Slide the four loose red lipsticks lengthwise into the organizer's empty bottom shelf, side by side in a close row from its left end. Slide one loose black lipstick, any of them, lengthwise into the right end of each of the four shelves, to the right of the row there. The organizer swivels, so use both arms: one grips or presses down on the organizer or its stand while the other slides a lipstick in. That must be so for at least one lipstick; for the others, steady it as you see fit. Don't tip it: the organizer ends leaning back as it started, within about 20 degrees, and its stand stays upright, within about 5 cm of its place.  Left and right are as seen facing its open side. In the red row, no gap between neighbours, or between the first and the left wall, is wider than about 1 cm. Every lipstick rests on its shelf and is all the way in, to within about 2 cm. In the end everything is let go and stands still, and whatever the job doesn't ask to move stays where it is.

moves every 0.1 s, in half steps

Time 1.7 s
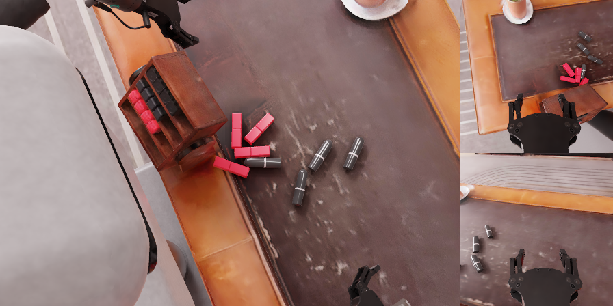C578 R571745244567557547556502417072e464673176 L485723355554584509520498402072e388662299

L510504493498502499500e505504504
L540514477494512493500e516516514
L577528452489524486500e533530529
L608538429485534484500e550542543
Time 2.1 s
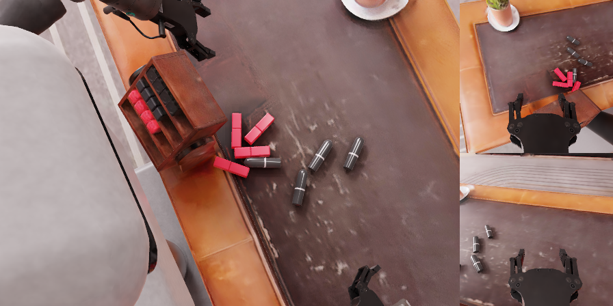C578 R571745244567557547556502417072e464673176 L496727348560580498508492401072e393666303

L627542407484546482500e566548557
L634540388484556482500e580548566
L621542378487564485500e592542574
L602544380491570487500e600534580
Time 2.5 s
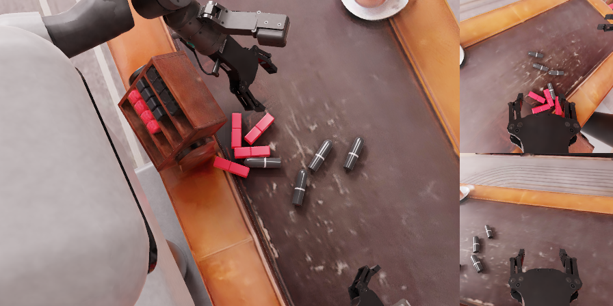C578 R571745244567557547556502417072e464673176 L521736324561571463464483408072e408675316

L573550395496570494500e603520583
L542554420504568502500e603508581
L515556454511566505500e599496577
L494556489514560509500e591486571
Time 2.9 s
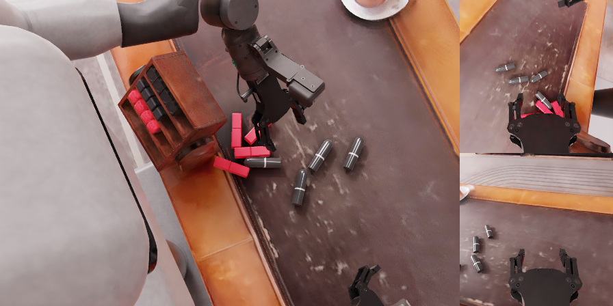C578 R571745244567557547556502417072e464673176 L527747309536572441425484436072e428676331

L478552519515552511500e579480563
L474542537514540513500e564478552
L479530541513528510500e547480537
L486516529508516506500e527486523
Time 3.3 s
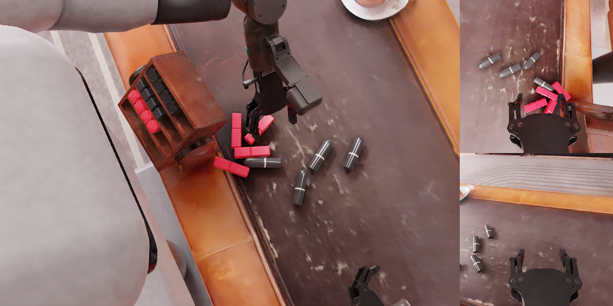C578 R571745244567557547556502417072e464673176 L522754315514579441412483456072e439673341

L493506515503506504500e511494510
L498502504
hold
hold
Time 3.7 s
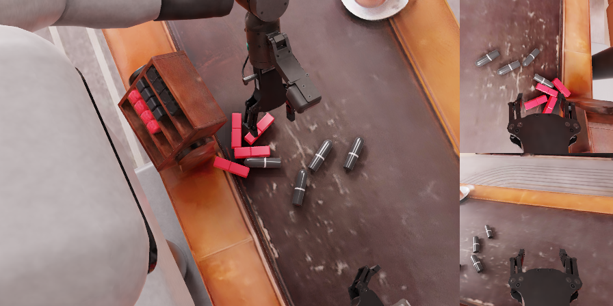C578 R571745244567557547556502417072e464673176 L522755316513580441412482457072e441672342

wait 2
L502502496501504498500e503500499
L506506487504510495500e509500500
L514512474509520491500e521500499
L522518457511532485500e533500496
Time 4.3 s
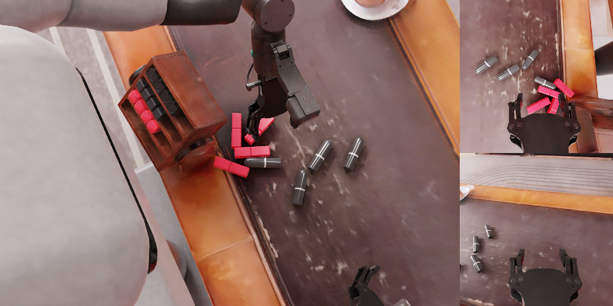C578 R571745244567557547556502417072e464673176 L523757313510582444407489466072e444672341

L527520446511540481500e543498493
L528520440513548477500e549496494
L528522436515556476500e556492493
L525520432516564474500e563490492
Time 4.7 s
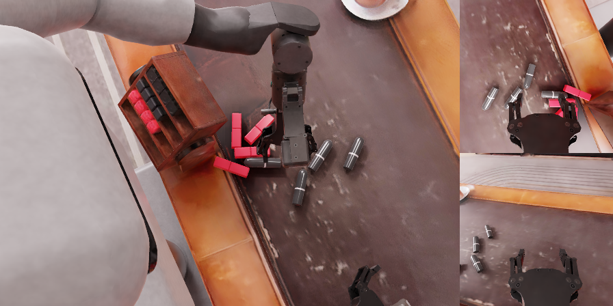C578 R571745244567557547556502417072e464673176 L529762300504586450400507503072e454671340

L521518435517570473500e566484491
L512518442516574474500e569480490
L505518452515578478500e569476488
L497518468516578481500e569472488
